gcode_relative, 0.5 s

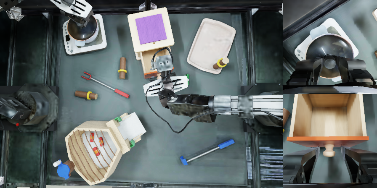R 125 -46 55, 56 13 -82, 21 -98 -1, 41. L 323 253 118, 0 -2 -100, -49 -87 1, 24. Camera -1 5 702, 9 3 -100, 0 -100 -3

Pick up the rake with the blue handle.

T1 G91 G1 X-27.1 Y-7.4 Z28.2 A-1.1 B0.3 C3.7 S41.8
T2 G91 G1 X0.0 Y0.0 Z0.0 A0.0 B0.0 C0.0 S0.0
